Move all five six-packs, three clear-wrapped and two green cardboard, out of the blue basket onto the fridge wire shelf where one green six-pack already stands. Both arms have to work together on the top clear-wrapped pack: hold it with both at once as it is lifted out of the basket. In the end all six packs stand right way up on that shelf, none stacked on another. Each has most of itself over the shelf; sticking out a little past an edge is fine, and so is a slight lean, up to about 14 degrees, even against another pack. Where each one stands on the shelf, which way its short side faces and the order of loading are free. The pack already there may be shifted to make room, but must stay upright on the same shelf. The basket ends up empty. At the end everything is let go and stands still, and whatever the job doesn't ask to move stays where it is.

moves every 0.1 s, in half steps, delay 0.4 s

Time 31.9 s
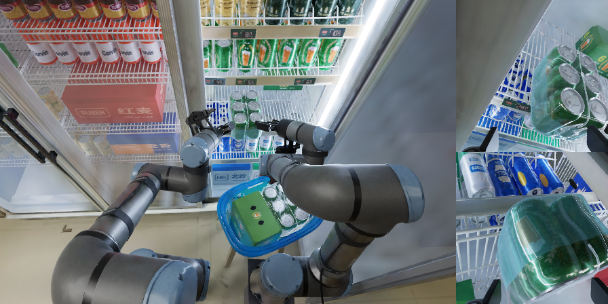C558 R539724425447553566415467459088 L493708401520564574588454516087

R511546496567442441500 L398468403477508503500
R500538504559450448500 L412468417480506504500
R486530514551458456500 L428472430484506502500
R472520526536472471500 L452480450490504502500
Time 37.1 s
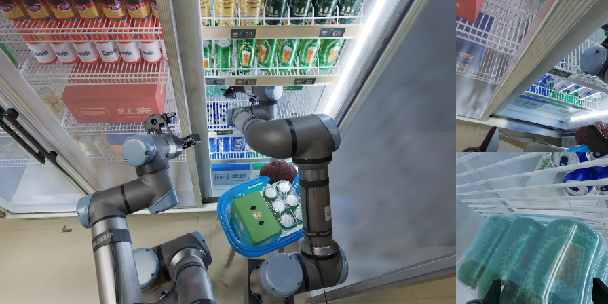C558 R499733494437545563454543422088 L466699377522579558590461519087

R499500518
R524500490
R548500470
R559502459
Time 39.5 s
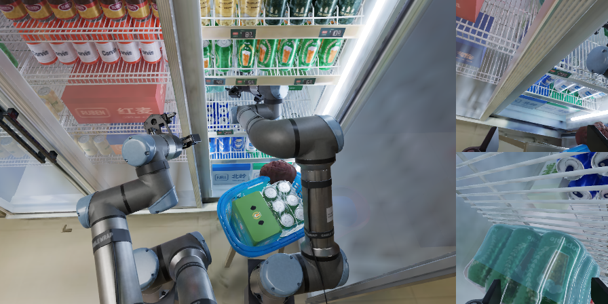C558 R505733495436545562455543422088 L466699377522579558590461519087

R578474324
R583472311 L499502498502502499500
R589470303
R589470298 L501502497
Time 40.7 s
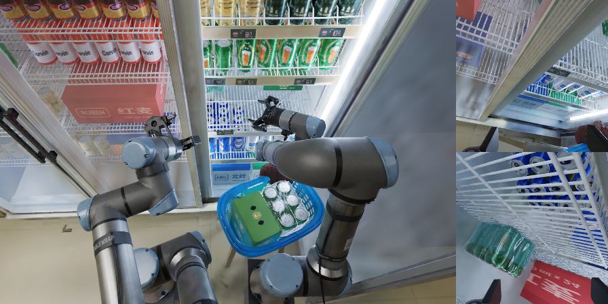C558 R529724441436544563454544423088 L467700376523578558590461518087

R568538352406534503500 L684592449481498495500
R565540357404536502500 L692596446481498495500
R564540360402536498500 L694596446481498495500
R563536362403538496500 L697598444480498497500
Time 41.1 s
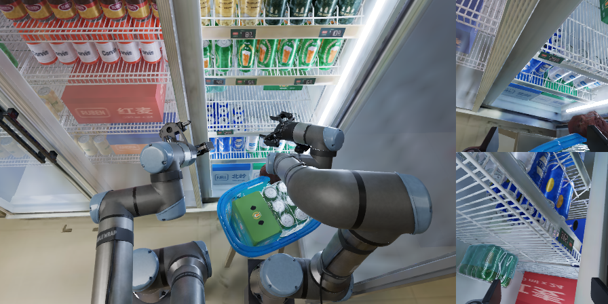C558 R541724416439557556448524418088 L480707373524580555590460519087

R562536365405538493500 L698598446480498497500
R562534365405538489500 L699596448480498497500
R562534365404536487500 L701596447481498497500
R562534365405536484500 L701596447481498497500
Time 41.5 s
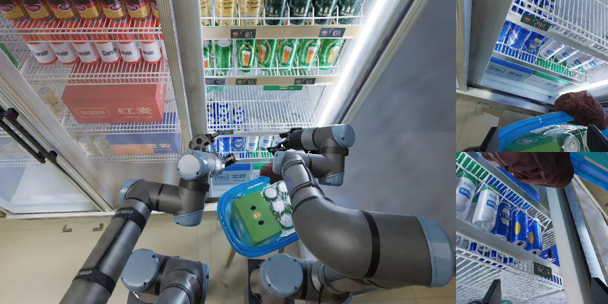C558 R548728401445573540437496422088 L499717368525584549589460522087

R562534365406536482500 L701598447481498497500
R560544370412534479500 L693604450480498497500
R558554375416530478500 L685612451480498497500
R546576400432524482500 L649620464483496500500
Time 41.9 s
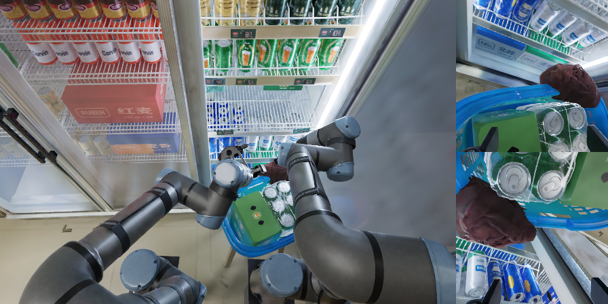C558 R556733383453587513424467443088 L526730361526588540588461527087

R536594423449518486500 L616628473487496501500
R523598450468510491500 L578616484490496502500
R514596466481506495500 L548604491494498502500
R508572482490504497500 L526574496
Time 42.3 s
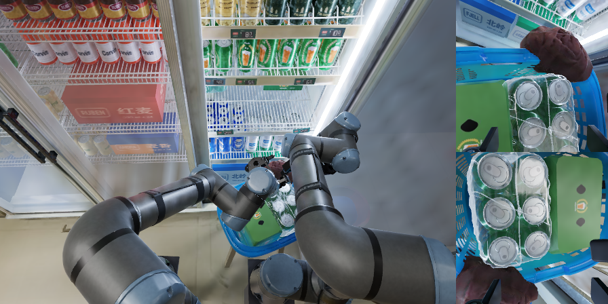C558 R563739367459590486415457469088 L548742355527591532587463531087

R504548490495502498500 L514546498
R502528495 L508526499
R502516495 L504514500
R501508497 L504508500
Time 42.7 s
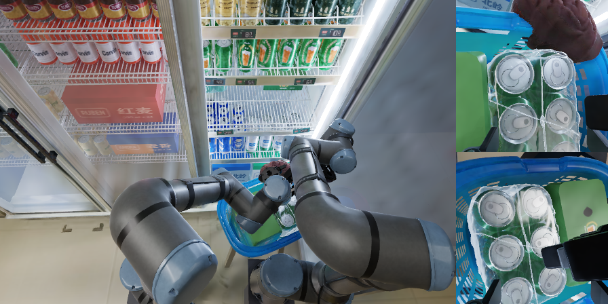C558 R567749360462589473412457481088 L559756352526592528587465534087

R501506497 L502504499
R501504497
hold
hold
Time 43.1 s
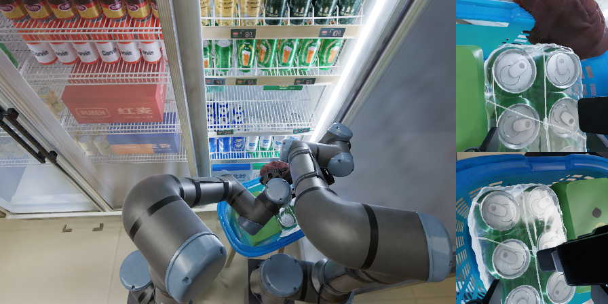C558 R567753360463589473412457482088 L560760352526592528587465534087

hold
hold
hold
L504508500
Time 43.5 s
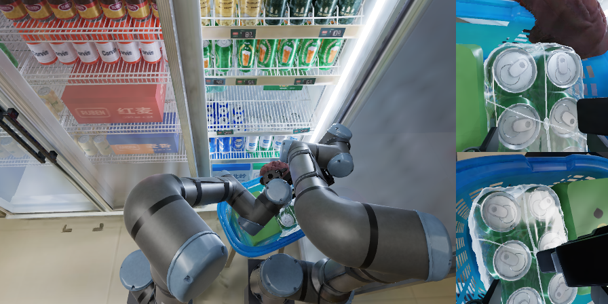C558 R567754359463589472411457482088 L560761352526592528587465534087

L506518500
L508524499
L508528499
L504526500
L502524499
L495518498
L489512494
L484508493
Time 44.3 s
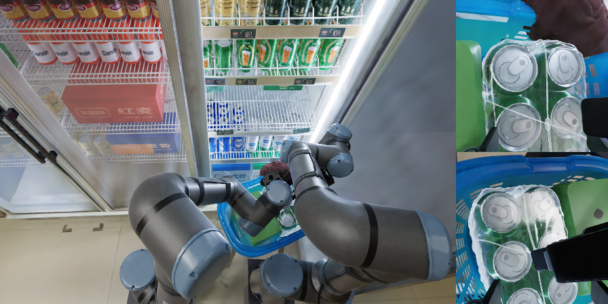C558 R567754359463589472411457482088 L561763352526592528587465534087

L482506492
L480502493
L480500493
L482502492
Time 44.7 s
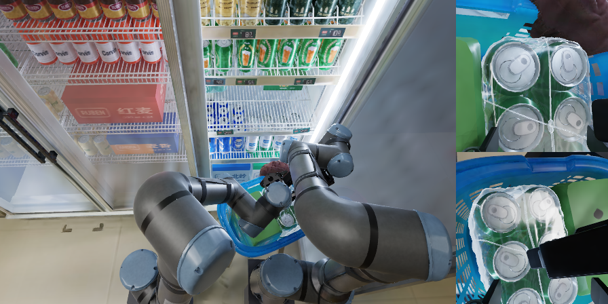C558 R567754359463589472411457482088 L561766352526592528587465534087

L486504493
L489504494
L491506495
L492506497
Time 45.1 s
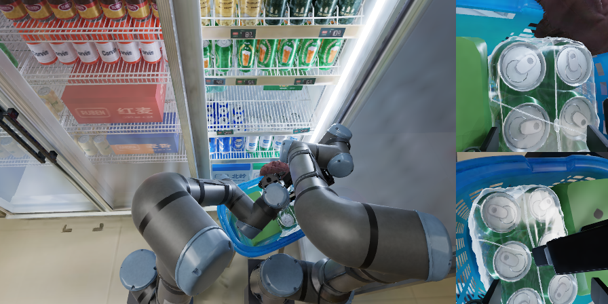C558 R567754359463589472411457482088 L560766351526592529587465534087

L492506497
L492506497
L492506497
L490506496
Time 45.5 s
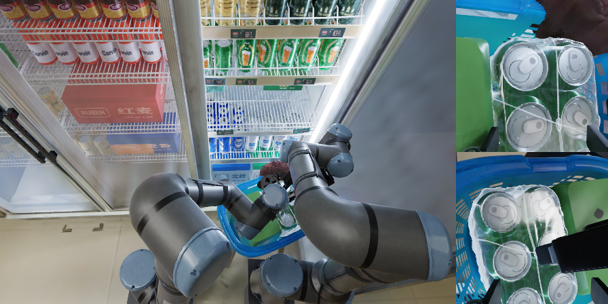C558 R567754359463589472411457482088 L559765351527592529587464534087

L484506493
L482506492
L479506491
L481506490
L484506493
L487508494
L490508496
L491508495
L491508495
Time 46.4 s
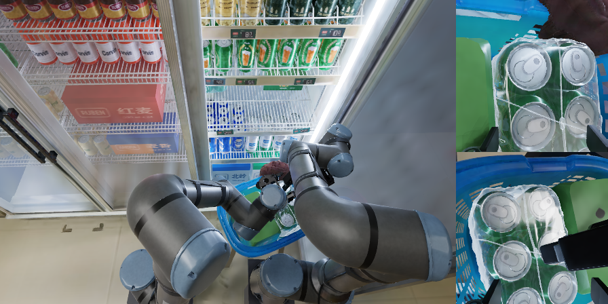C558 R567754359463589472411457482088 L558765350527592529587464534087

L491508495
L491508495
L499502498
L507496501
R498500501 L513482506
L518468508498498501500
R482500499505500502500 L488466496499486496500
R468502496510500503500 L456468483500472494500
R450504488514500503500 L416474467498458490500
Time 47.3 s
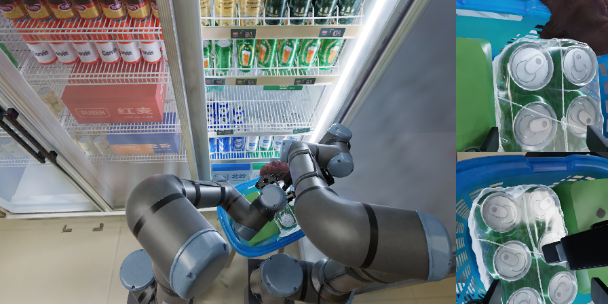C558 R567754359463589472411457482088 L557765350526592529587465534087

R435506483519500503500 L383480457497446486500
R422508473523498504500 L364480456496438484500
R413512466527498504500 L351482457494430481500
R403516451533496502500 L343486464493424481500
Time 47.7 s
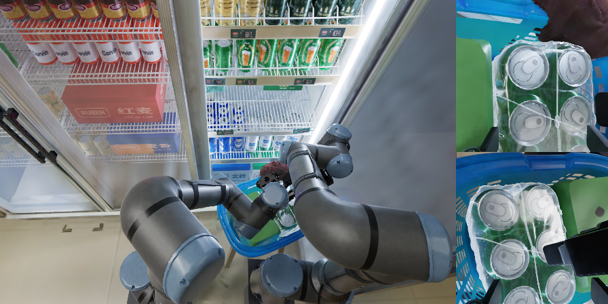C558 R566754359463589473412457482088 L558762350526592529586465537087

R394522439538494502500 L339490470490418480500
R391524432539494500500 L349494479491420482500
R393528427540492497500 L360498485489422483500
R407526434533494497500 L384500491492432486500
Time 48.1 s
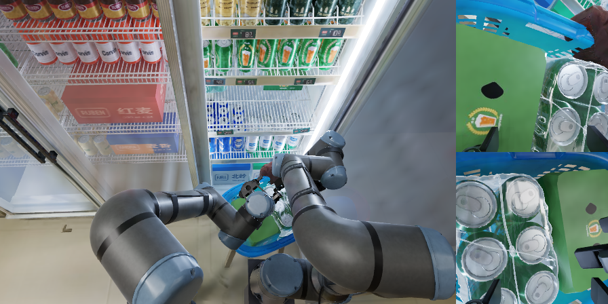C558 R557755357461590482412458477088 L541759345523591533571461558087

R423524443529494497500 L405500493494442490500
R447518459520496496500 L436500496495460493500
R468512474512498497500 L460500497497476497500
R483506485506498500500 L478500498497486499500
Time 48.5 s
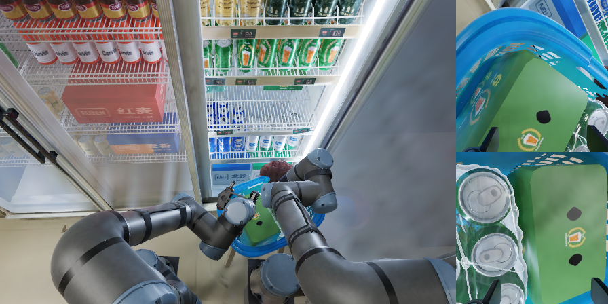C558 R544757350462592496413463468088 L523758342519591537545459579087

R493504492 L488500498499494498500
R496502495 L494502500
R499502496
hold
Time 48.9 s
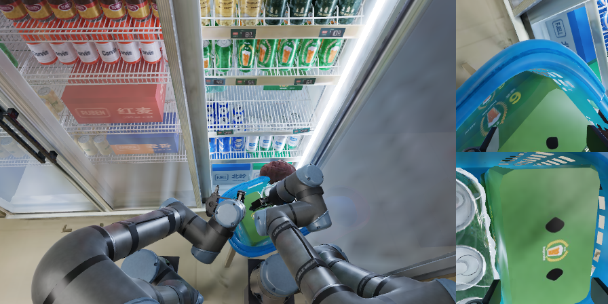C558 R537760344463593504413467463088 L515758341515591538527459587087

hold
hold
hold
hold
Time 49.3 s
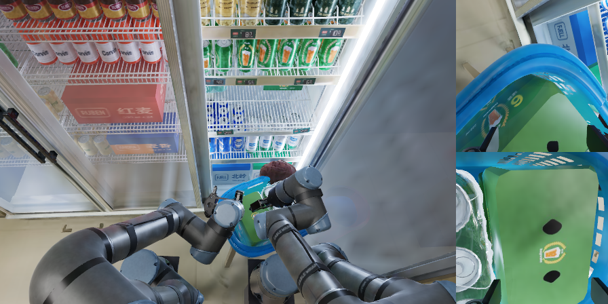C558 R536760344463593505413467463088 L513758341514591538525460588087

R500512500500504500500 L504498500501508502500
R501524497 L504498500501514504500
R501534497 L509498501501522504500
R501538497500504500500 L509498501502528506500
R501538497 L511500500504530505500
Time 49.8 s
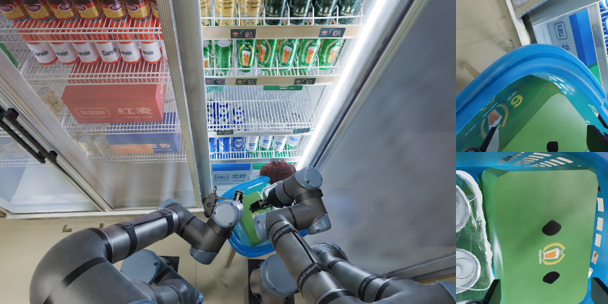C558 R536760343463593504413467463088 L513758341515591538525459588087

R500536500 L511502500504530505500
R500532500 L512504497504532505500
R500528500 L511506496504532505500
R503522501 L511508496503530503500
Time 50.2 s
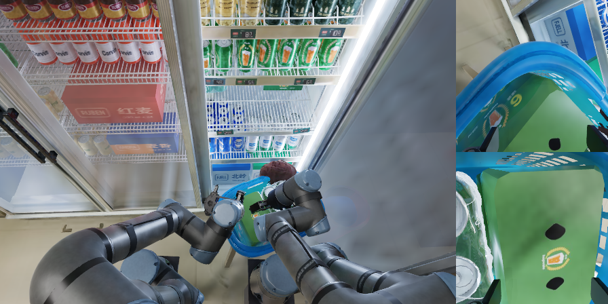C558 R536763343463593505413467464088 L514758341516591537533459585087

R508514503 L511508496503528501500
R510508504 L511508496502526499500
R516504507 L511508496502526499500
R518502508502500499500 L514508497502526499500
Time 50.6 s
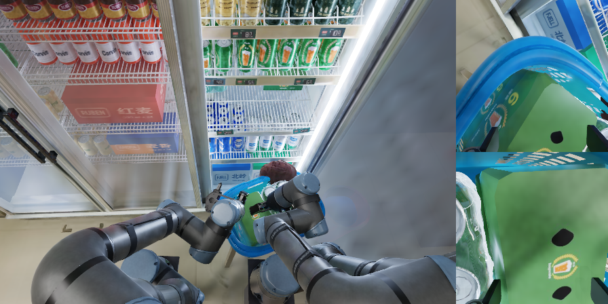C558 R536767343463593505413467465088 L516758341519591537545458579087

R522500511 L514508497502528499500
R522498511504500500500 L514508497504528499500
R522498511 L513508495504528499500
R517498510 L511508496504522499500
